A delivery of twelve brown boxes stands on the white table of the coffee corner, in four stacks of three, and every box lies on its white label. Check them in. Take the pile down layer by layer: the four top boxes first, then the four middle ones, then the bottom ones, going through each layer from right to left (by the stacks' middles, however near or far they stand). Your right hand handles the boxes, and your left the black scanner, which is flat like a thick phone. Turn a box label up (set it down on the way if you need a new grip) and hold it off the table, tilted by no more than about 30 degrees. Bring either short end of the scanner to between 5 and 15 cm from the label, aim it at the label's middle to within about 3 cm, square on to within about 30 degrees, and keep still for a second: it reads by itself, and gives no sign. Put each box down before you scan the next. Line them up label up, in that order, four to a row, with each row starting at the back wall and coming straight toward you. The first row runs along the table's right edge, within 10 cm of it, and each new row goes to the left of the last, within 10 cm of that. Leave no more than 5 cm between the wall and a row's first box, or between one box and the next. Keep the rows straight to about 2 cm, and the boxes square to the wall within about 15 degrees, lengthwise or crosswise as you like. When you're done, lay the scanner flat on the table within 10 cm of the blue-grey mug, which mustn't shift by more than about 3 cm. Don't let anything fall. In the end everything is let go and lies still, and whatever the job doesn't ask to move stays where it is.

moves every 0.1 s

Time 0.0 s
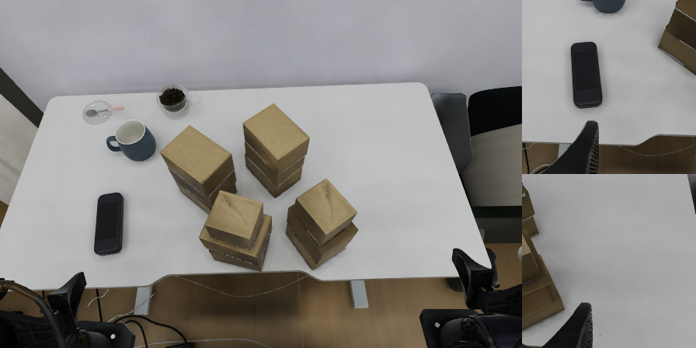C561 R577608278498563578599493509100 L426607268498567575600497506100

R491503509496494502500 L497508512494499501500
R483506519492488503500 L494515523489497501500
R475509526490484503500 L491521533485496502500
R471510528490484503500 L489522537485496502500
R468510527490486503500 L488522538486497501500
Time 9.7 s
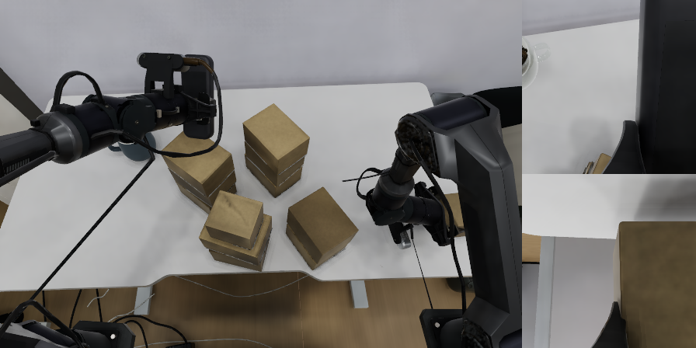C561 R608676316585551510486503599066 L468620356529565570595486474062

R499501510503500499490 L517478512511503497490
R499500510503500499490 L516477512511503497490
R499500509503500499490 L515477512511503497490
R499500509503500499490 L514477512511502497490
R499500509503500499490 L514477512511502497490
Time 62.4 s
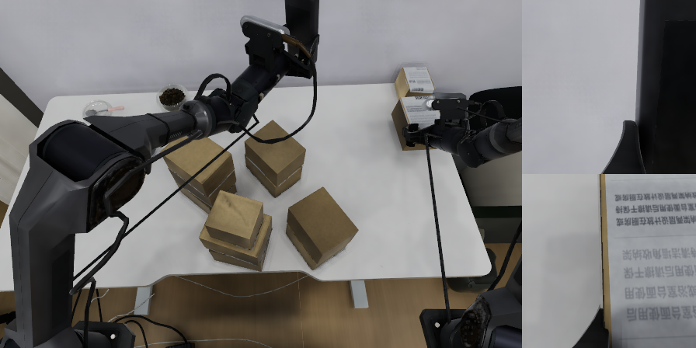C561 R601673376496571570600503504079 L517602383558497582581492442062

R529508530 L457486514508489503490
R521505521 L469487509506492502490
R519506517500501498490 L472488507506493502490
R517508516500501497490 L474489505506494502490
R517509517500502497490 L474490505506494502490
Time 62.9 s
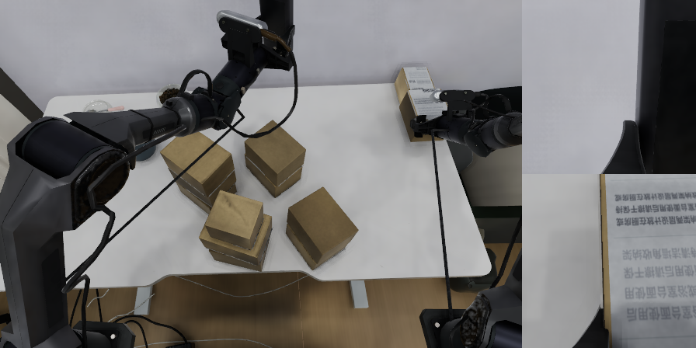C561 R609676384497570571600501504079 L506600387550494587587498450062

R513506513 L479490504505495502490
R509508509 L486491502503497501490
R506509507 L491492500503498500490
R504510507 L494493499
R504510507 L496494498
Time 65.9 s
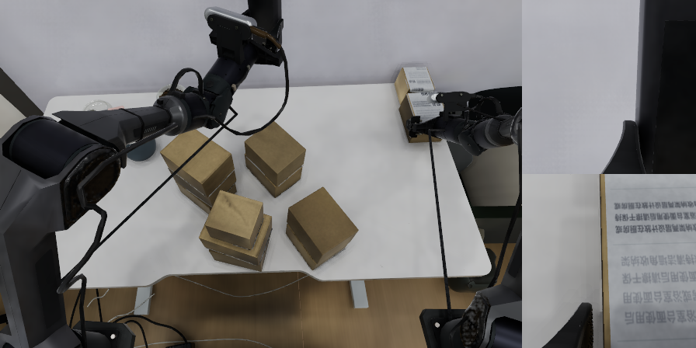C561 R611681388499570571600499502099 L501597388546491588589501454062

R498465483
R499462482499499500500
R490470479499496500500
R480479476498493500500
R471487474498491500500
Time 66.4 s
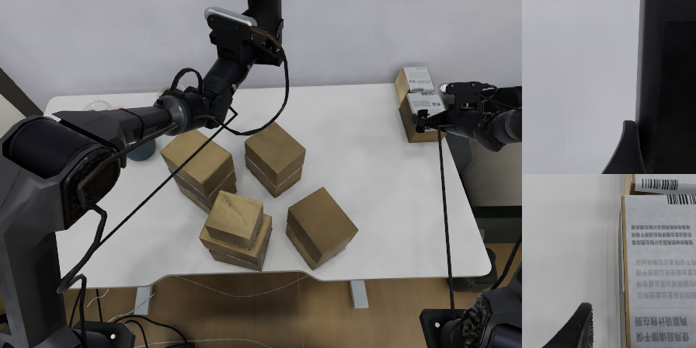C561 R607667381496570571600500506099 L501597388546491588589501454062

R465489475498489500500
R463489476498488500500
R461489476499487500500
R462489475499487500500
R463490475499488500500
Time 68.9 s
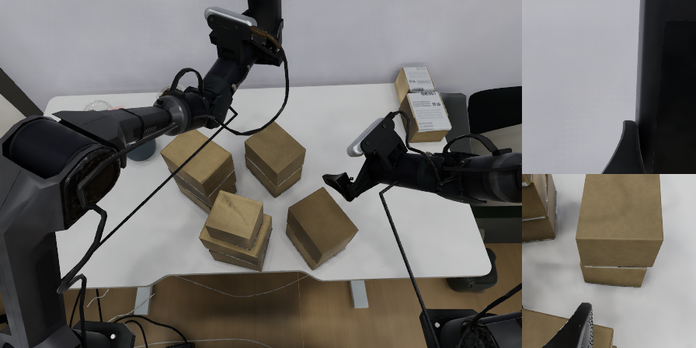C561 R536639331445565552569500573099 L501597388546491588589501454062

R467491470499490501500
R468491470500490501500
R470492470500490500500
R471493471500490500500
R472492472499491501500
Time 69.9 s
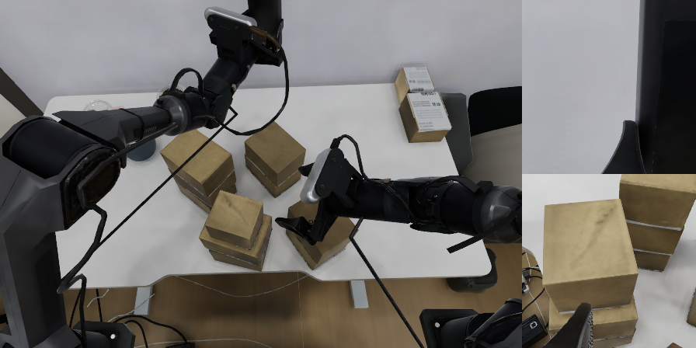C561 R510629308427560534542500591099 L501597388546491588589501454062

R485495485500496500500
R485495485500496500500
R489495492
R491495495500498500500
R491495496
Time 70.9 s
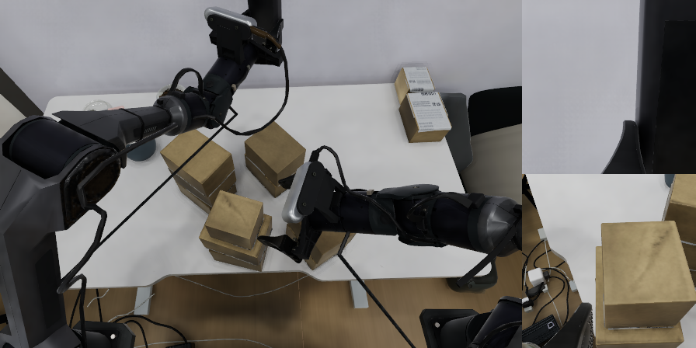C561 R502626300424559527533501594099 L501597388546491588589501454062

R494497497
R497497499
R498498501
R500498503
R500499504
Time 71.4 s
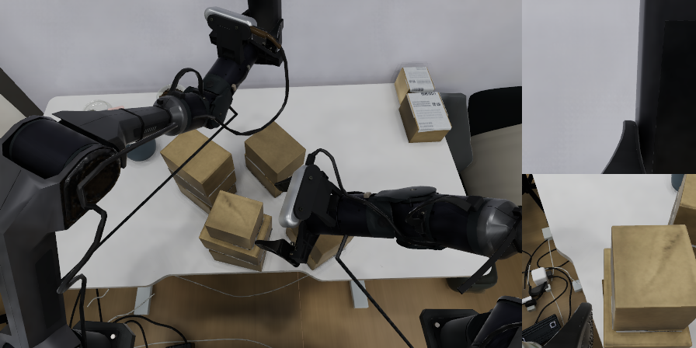C561 R500626298423559526532500595099 L501597388546491588589501454062

R500499504
R500499504
R500499503
hold
hold
hold
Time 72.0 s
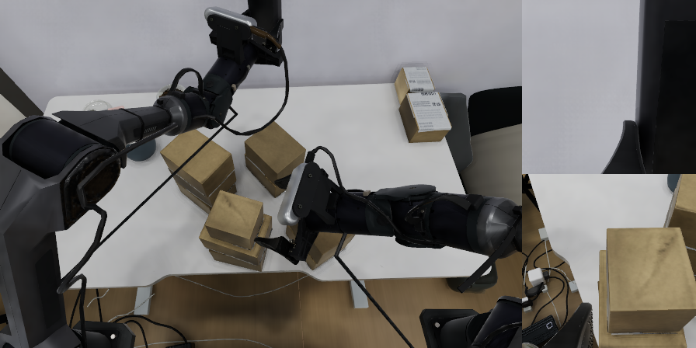C561 R500625299424559527533499595099 L501597388546491588589501454062

hold
R492510502
R483520504500499501500
R478529507
R476532508
R476531508501500501500
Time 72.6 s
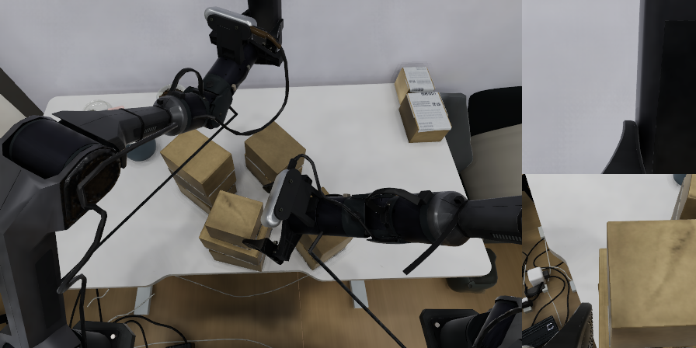C561 R494635301424560526533501594099 L501597388546491588589501454062

R476531508
R476530508
R476530508
R484519505
R492509502
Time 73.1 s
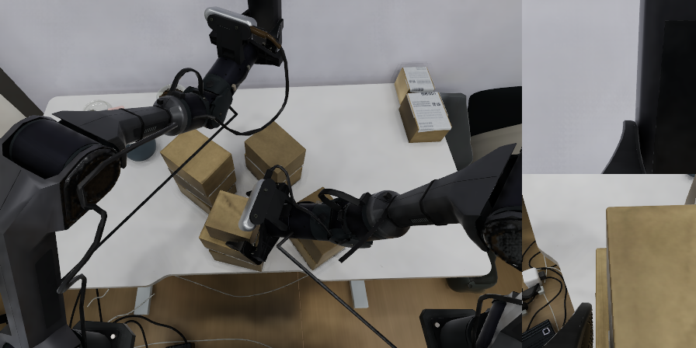C561 R486646304424560527534501594099 L501597388546491588589501454062

R497502500502499501460
R497501500502499501460
R498501499501499501461
R498501499501499501478
R499501499500499500481
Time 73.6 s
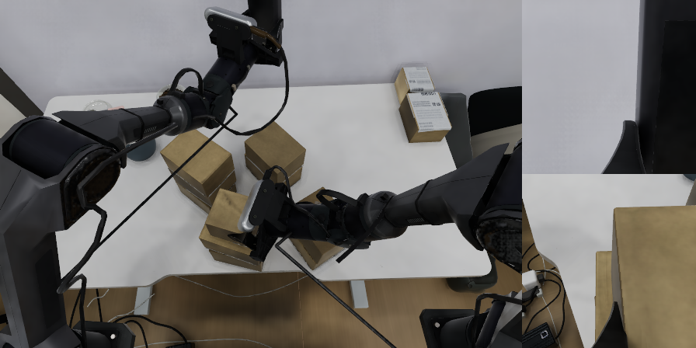C561 R486646304424559527533500594066 L501597388546491588589501454062

R499501499500499500481
R500501499500499500481
R503488501501500499490
R506476503502500498490
R519473508506500494490
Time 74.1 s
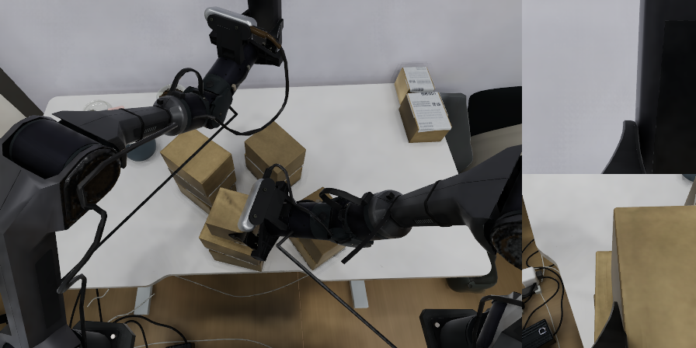C561 R487644304425560527532498595066 L501597388546491588589501454062

R528474512510501491490
R537480516512502488490
R543487516512502486490
R546491515511502484490
R546492514511502483490
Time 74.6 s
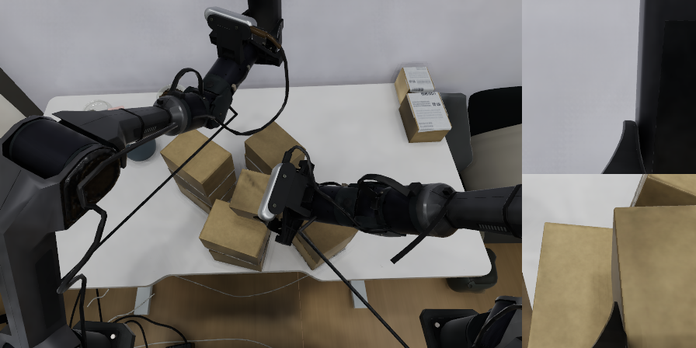C561 R500636311435566538532478592066 L501597388546491588589501454062

R546493513510502482490
R546493513510502481490
R547494513509503480490
R548494513508503479490
R549494512506503478490
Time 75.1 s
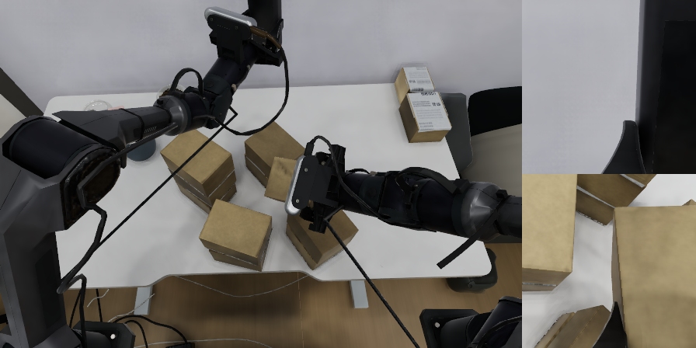C561 R517634317454574549527459587066 L501597388546491588589501454062

R549493512505503478490
R548491511503502478490
R547489511502503479490
R547493508500502478490
R548497506498501478490
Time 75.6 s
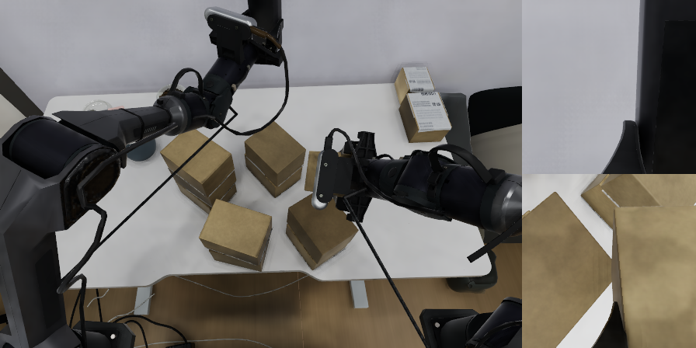C561 R535632321480583551513450586066 L501597388546491588589501454062

R547505504496500478490
R546510503494499479490
R543516501493499480490
R542521501492498480490
R541523500492498481490
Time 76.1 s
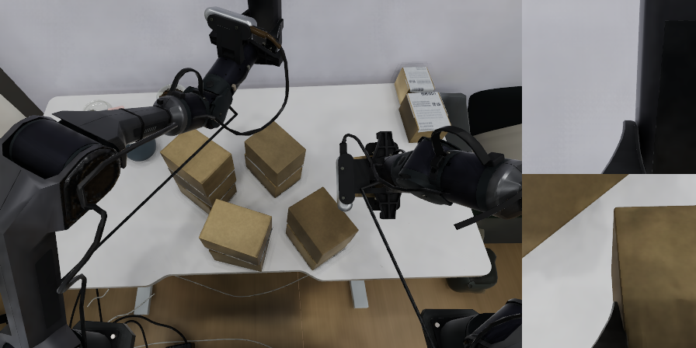C561 R552638322502590544498456590066 L501597388546491588589501454062

R542524500492498481490
R542525498492498481490
R543527496492498481490
R544529494492498481490
R544529493491499481490
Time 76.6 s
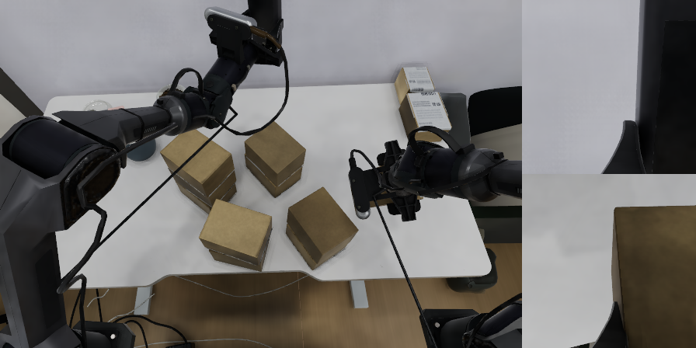C561 R566649322521591536484467593066 L501597388546491588589501454062

R542529493491499482490
R542528493491499482490
R542528492491499481490
R543527491491498481490
R542527491491498481490
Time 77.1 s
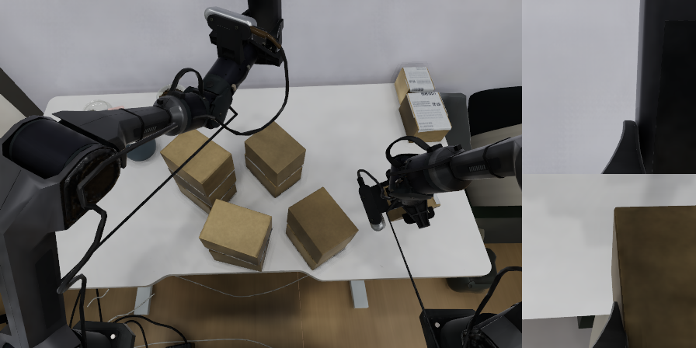C561 R579662321539588526473484595066 L501597388546491588589501454062

R541526491492498482490
R531516493495499486490
R527514494496499488490
R525514495496498489490
R524515495496498490490
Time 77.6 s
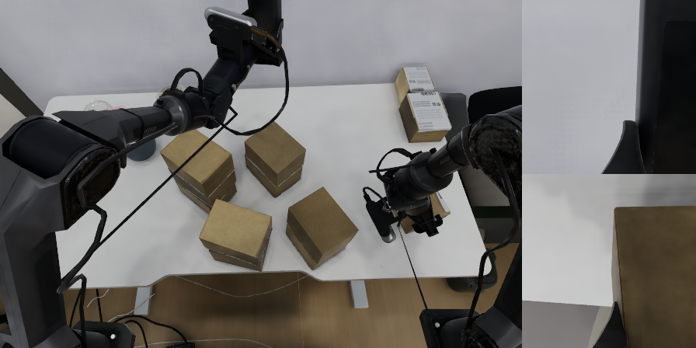C561 R587672319550584520468497595066 L501597388546491588589501454062

R519508497498499492490
R515506499500500493490
R512505500501501494490
R511505501502501495490
R510504503502501496490
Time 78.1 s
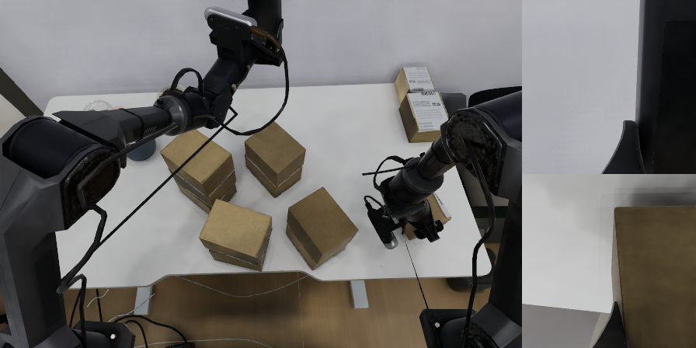C561 R590677318553583519466500594066 L501597388546491588589501454062

R509502503502501496490
R509502503502501496490
R509502502502501496490
R508503502502500496490
R508500503502500497490
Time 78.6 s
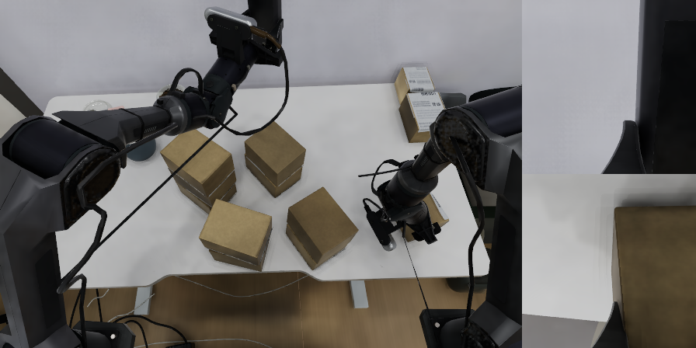C561 R590680318553583518466500594066 L501597388546491588589501454062

R508497503502500497490
R508496502502501497490
R507496502502501497490
R507496502502501497490
R507496502502501497490
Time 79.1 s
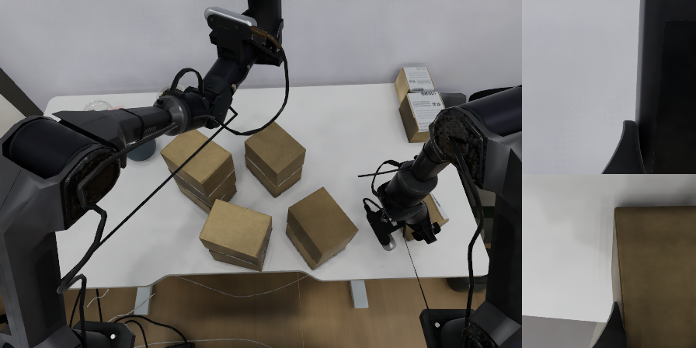C561 R590680318553582519466500594066 L501597388546491588589501454062

R507496501501501497490
R506497501
R503498500
hold
hold
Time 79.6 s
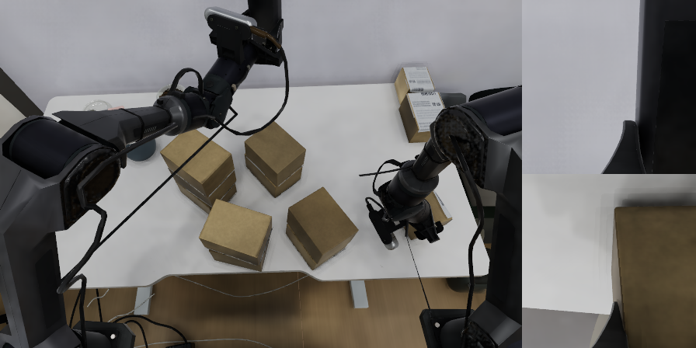C561 R592680318555581520467499594066 L501597388546491588589501454062

hold
R500500500500500500535
R500500500500500500535
R500500500500500500525
R499500500500500500506
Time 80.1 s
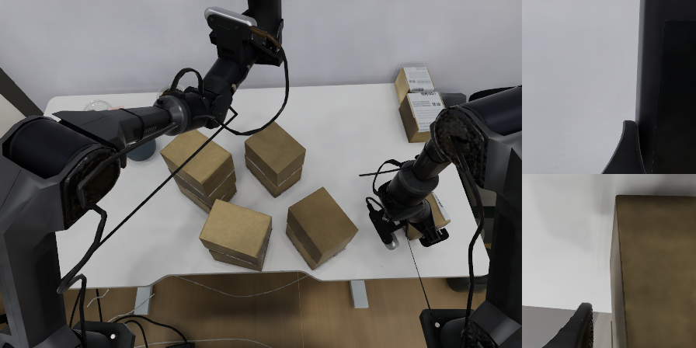C561 R592679319556581520467499594099 L501597388546491588589501454062

hold
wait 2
R496486499
R494472498
R493461497
R493458495
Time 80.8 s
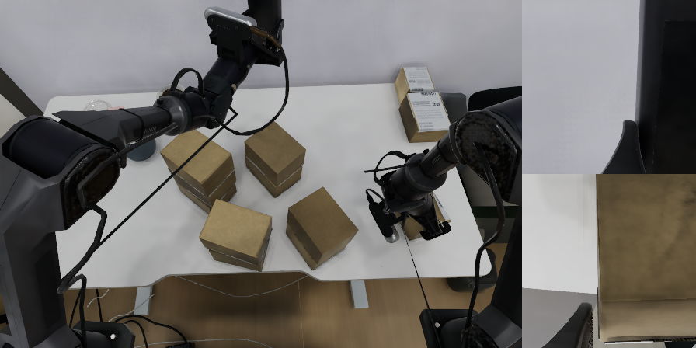C561 R590670320555581521468497595099 L501597388546491588589501454062

R498467492500507500500
R502476491501514501500
R505487491502520502500
R504493496504523503500
R504497498505524503500
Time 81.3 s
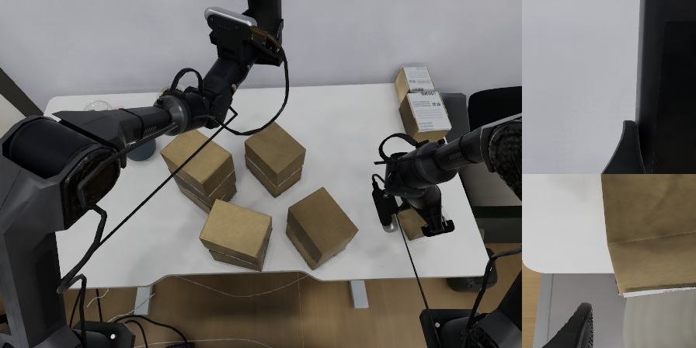C561 R590663318557581511489494599099 L501597388546491588589501454062

R505498498505525503500
R505500497504526502500
R505501496504526502500
R504501495503526502500
R504501496503526503500
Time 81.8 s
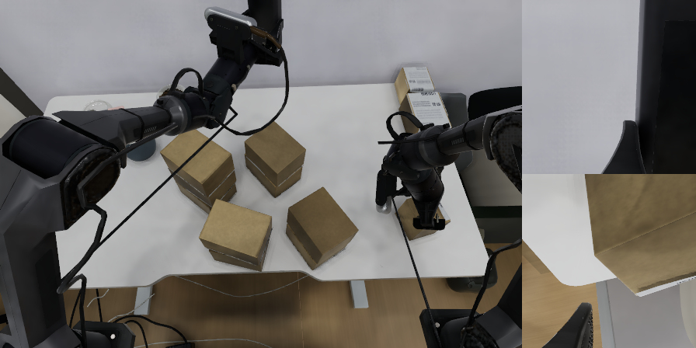C561 R592662317556583497522489597099 L501597388546491588589501454062

R504501496503527503500
R504501497503527502500
R504500497503526502500
R504500497503526502500
R503500497503526502500
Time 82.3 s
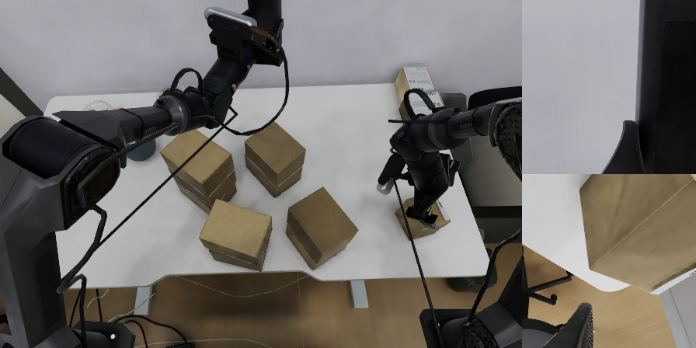C561 R593662317550585481555486582099 L501597388546491588589501454062

R503500497503527502500
R502500497503527502500
R503500498503527502500
R503501498503526502500
R502501498503526502500
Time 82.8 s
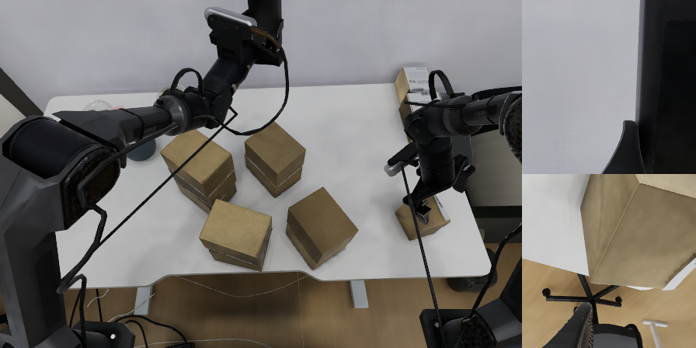C561 R594662316538587469581485557099 L501597388546491588589501454062

R502500498503526502500
R502500499503526502500
R502500500503527503500
R502500500502527503500
R502500500502527502500
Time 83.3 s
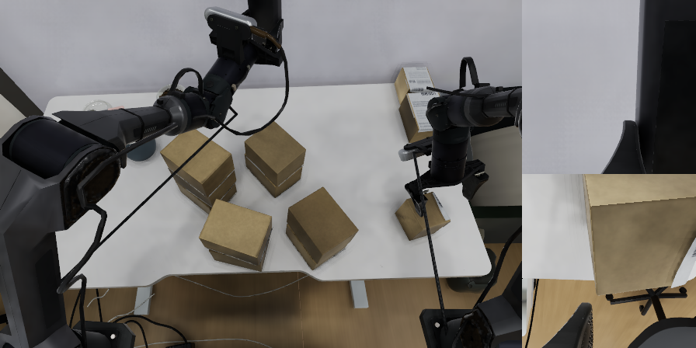C561 R595662316523589461596486525099 L501597388546491588589501454062

R501500500502526502500
R501500500502526502500
R502500500502526503500
R502500501502527503500
R502500501502527503500
